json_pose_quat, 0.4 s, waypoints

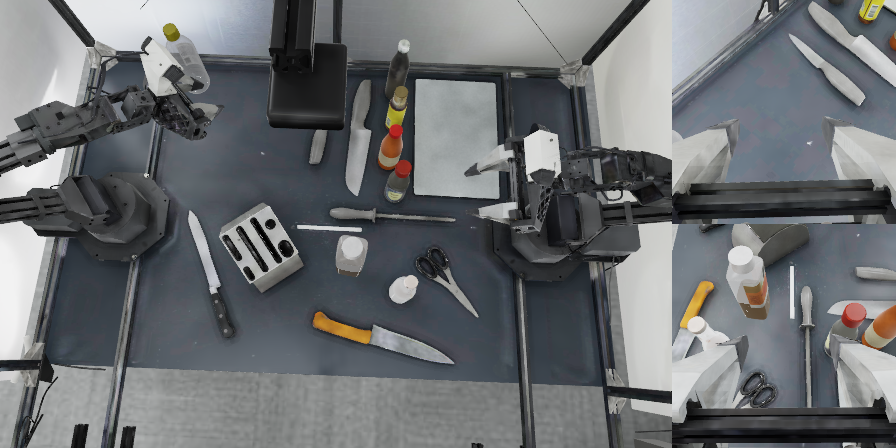R 1 -244 298, -1 81 -58, 100 1 0, 62. L 188 243 236, 54 -58 -61, -73 -69 1, 61. Camera -267 -27 1037, 26 1 -96, 5 -100 0
{"right": {"position": [0.001, -0.244, 0.298], "rotation": [0.326, -0.627, -0.630, -0.322], "gripper": 0.062}, "left": {"position": [0.188, 0.243, 0.236], "rotation": [0.178, 0.826, -0.354, 0.401], "gripper": 0.061}}

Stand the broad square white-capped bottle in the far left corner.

{"right": {"position": [0.000, -0.244, 0.298]}, "left": {"position": [0.078, 0.130, 0.244], "rotation": [0.233, 0.754, -0.517, 0.331], "gripper": 0.062}}
